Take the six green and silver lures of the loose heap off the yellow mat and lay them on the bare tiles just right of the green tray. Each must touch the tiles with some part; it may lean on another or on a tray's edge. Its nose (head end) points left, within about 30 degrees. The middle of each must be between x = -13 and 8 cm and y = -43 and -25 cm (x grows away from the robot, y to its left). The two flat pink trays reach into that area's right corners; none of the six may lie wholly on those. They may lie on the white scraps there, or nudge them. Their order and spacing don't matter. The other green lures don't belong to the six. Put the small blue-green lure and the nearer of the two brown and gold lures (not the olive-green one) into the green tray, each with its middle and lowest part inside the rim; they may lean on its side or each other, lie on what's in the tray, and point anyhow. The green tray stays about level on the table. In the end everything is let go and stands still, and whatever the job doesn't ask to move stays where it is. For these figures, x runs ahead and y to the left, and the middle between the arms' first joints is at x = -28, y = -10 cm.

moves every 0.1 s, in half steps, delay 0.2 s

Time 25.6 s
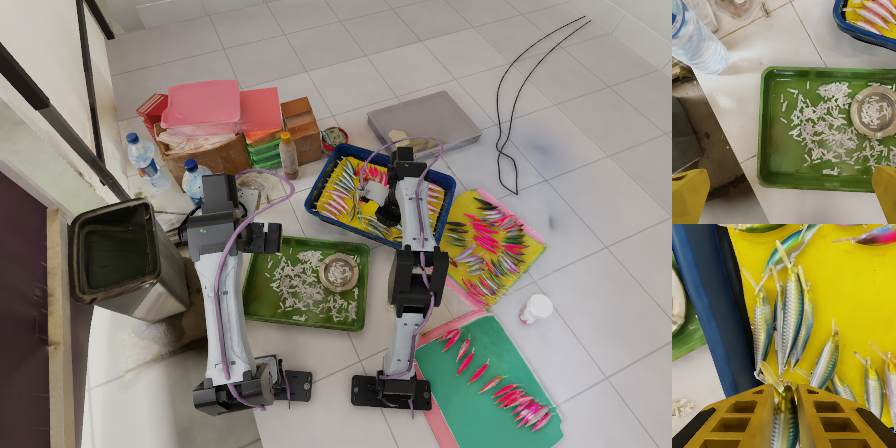C560 R541717378491599512553495585013 L456676344501589545600502495095

R505486408497462506500
R502484425499468506500
R502490427499470506500
R501500419497468508500
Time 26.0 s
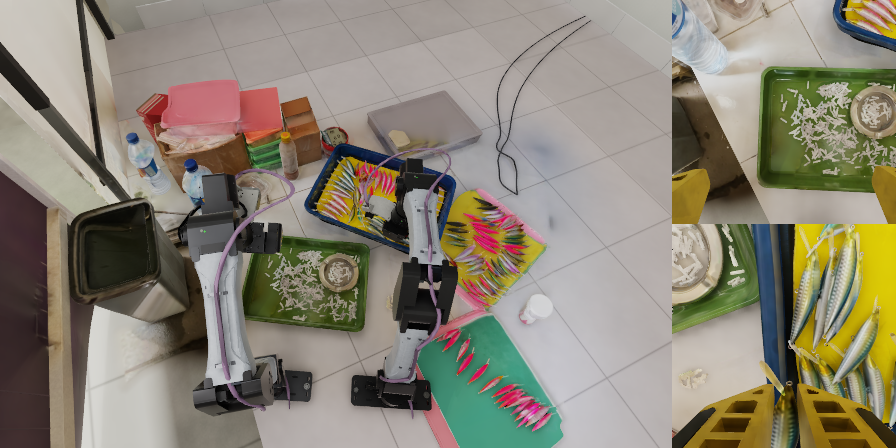C560 R544716367488599509541497591013 L456676344501589545600502495095

R506510404493466507500
R502504425497472506500
R501514431499472506500
R499530431497470506500
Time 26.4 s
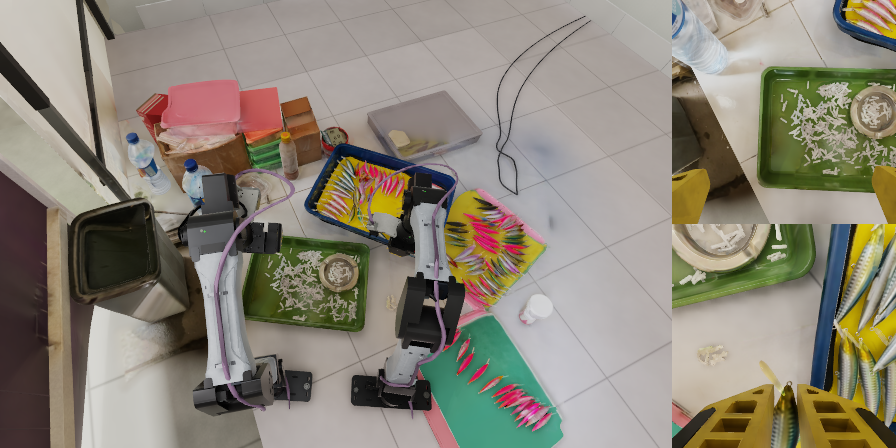C560 R546717356486599505530499595013 L456676344501589545600502495095

R501546421495468507500
R501532441497474506500
R500542465501478504500
R497556481505480505500
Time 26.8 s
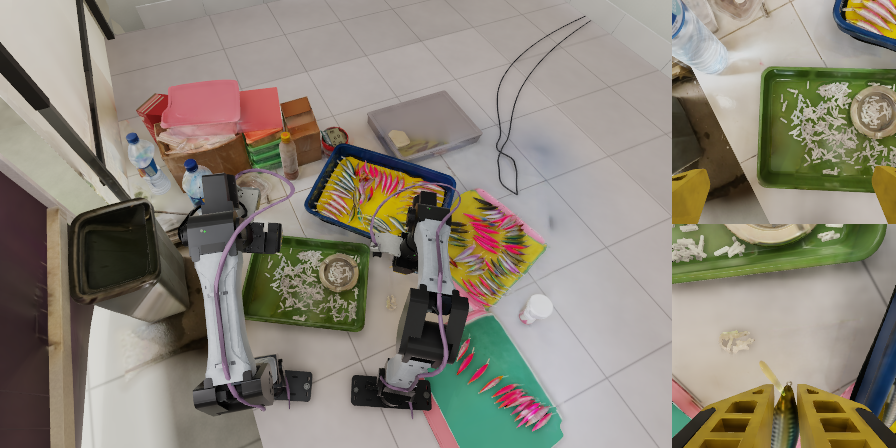C560 R547723345484599500519503598013 L456676344501589545600502495095

R497576479503480505500
R496558485503484505500
R497552495503486505500
R496552501503490505500
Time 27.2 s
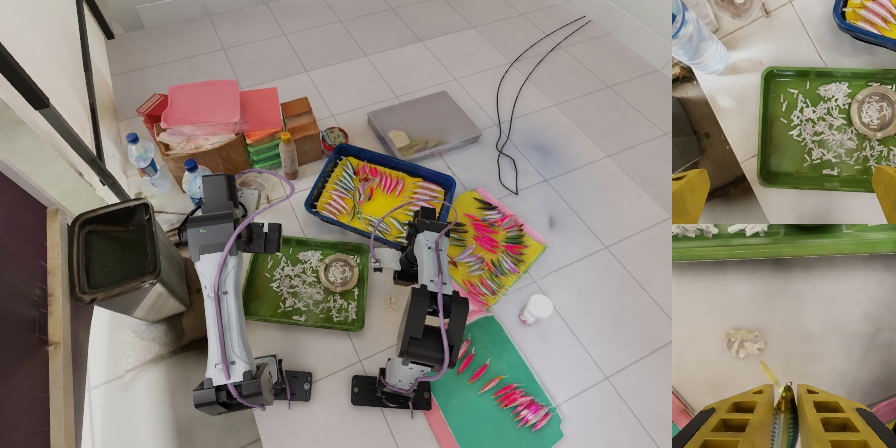C560 R547733340484599498512504599013 L456676344501589545600502495095

R495558493499492504500
R494552489497494506500
R493542491497494506500
R493534491497496506500
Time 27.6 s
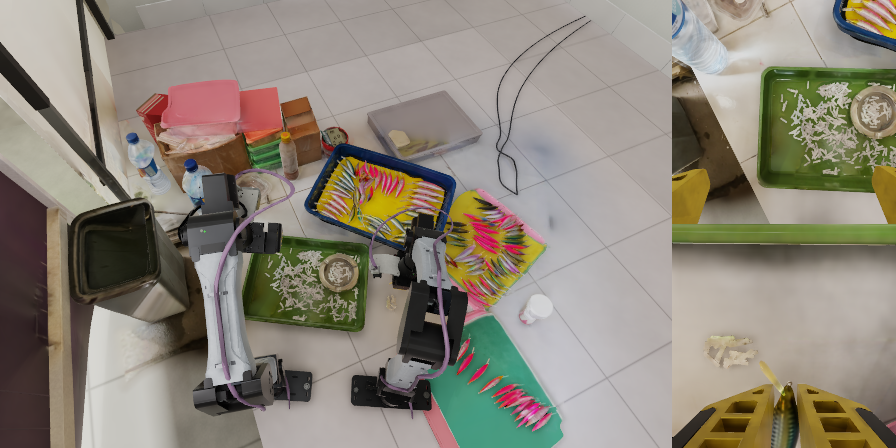C560 R548740341484599500508501600013 L456676344501589545600502495095

R494534489497496506500
R492532485495496505500
R492528485495496505500
R490528484493496507500
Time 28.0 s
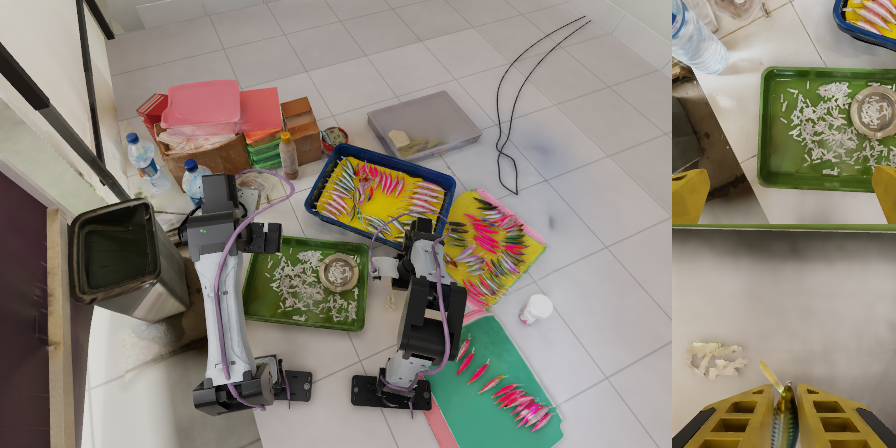C560 R548744342485599502508499600013 L456676344501589545600502495095

R491528482493496507500
R491528480493496507500
R489522478493496507514
R491516480493496507512
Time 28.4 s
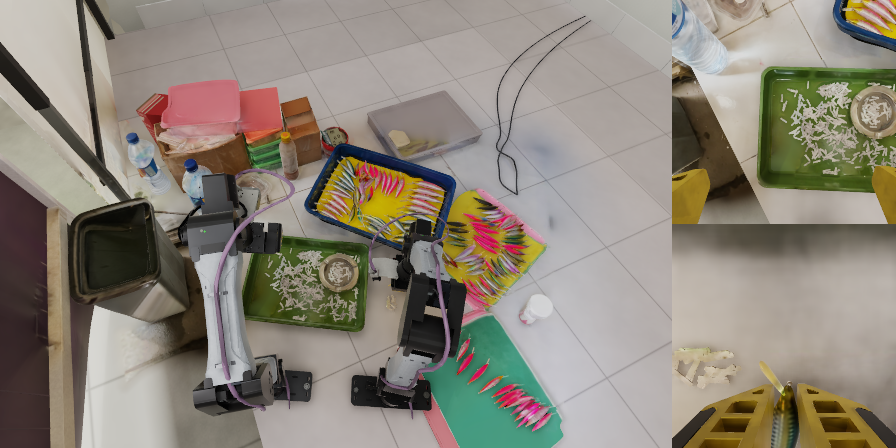C560 R548747342485599502508499600013 L456676344501589545600502495095

R491512480493496507508
R489512480493496507500
R489512478491496507500
R489512478491496507500
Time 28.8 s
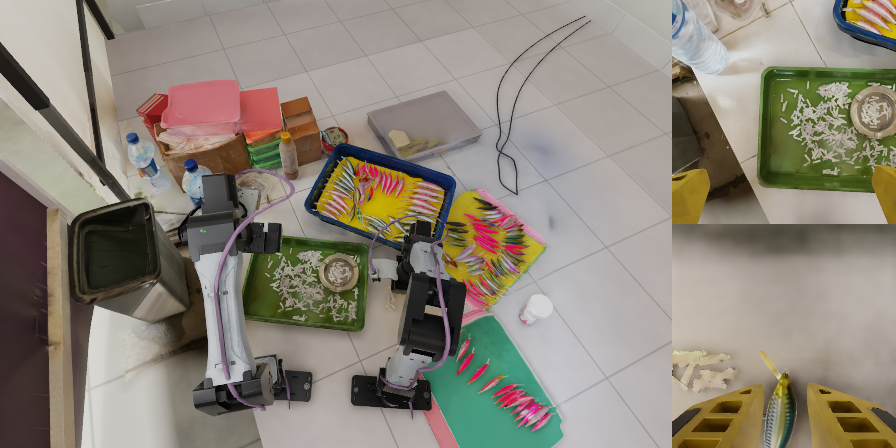C560 R548748343485599503508499600026 L456676344501589545600502495095

R491510478491496505500
R493506483493498505500
R494502487
R497500491
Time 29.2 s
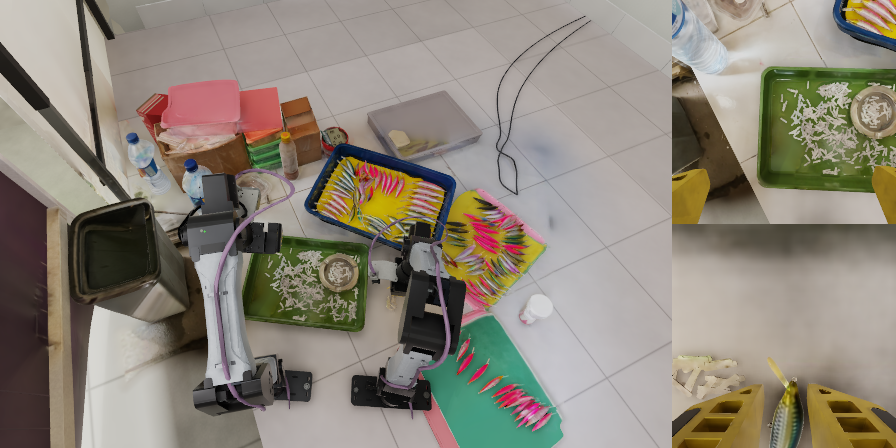C560 R547749341483599501506501600026 L456676344501589545600502495095

R499500494
hold
hold
hold
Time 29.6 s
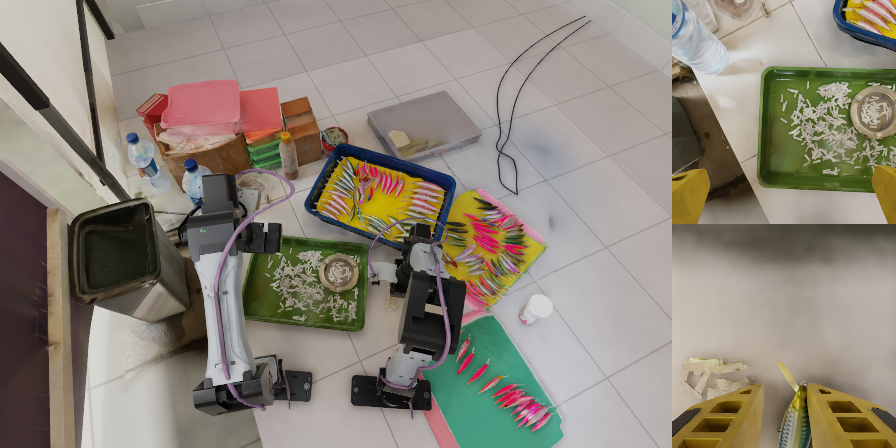C560 R547749340482598499506502600026 L456676344501589545600502495095

hold
R500466502
R500434502500502498500
R499392518502512498500
R500360536507520497500
